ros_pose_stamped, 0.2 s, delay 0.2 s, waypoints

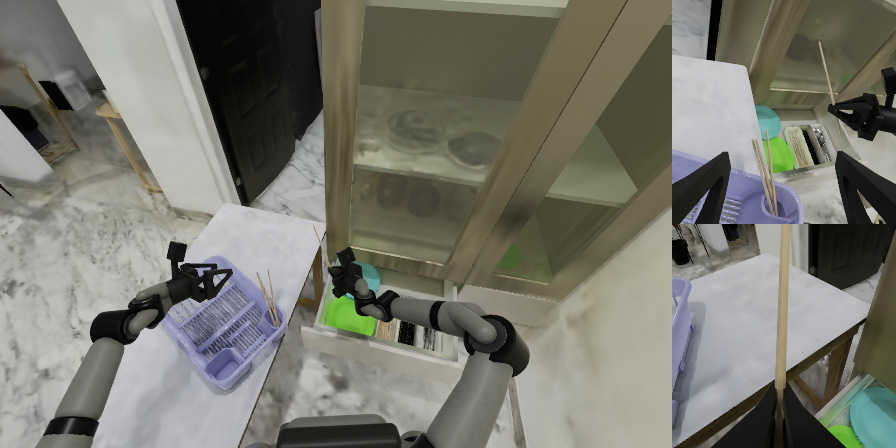R 472 -2 179, 72 58 -37, 58 -80 -14, 3. L 388 282 323, 68 -64 -35, -52 -76 39, 68. Camera -59 7 986, 67 -3 -74, -4 -100 0
right_pose: {position: {x: 0.4716, y: -0.0024, z: 0.1788}, orientation: {x: -0.800, y: -0.217, z: -0.512, w: 0.225}}
right_gripper: {position: 0.0035}
left_pose: {position: {x: 0.3880, y: 0.2823, z: 0.3231}, orientation: {x: 0.810, y: -0.133, z: 0.474, w: 0.319}}
left_gripper: {position: 0.0681}

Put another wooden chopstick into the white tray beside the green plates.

right_pose: {position: {x: 0.4844, y: -0.0505, z: 0.1269}, orientation: {x: -0.824, y: -0.185, z: -0.497, w: 0.200}}
right_gripper: {position: 0.0000}
left_pose: {position: {x: 0.3864, y: 0.2793, z: 0.2890}, orientation: {x: 0.817, y: -0.150, z: 0.458, w: 0.318}}
left_gripper: {position: 0.0716}
